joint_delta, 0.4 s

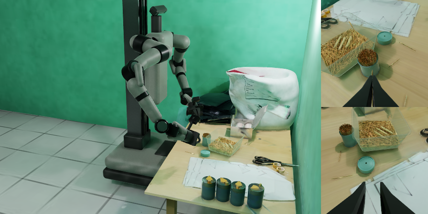R joints 11 85 -25 -94 39 -36 -46, 362 -310 138, 34 79 -52, 92 -39 0, 19. L joints 14 58 -52 -123 1 0 3, 301 -13 120, 52 -74 -43, -84 -53 -9, 0. Torso joints 298. Base. Camera 684 -1748 848, -32 88 -34, 94 34 0

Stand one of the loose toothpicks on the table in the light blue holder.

R500500500500500500500501 L565406568603479309479499 B500500500
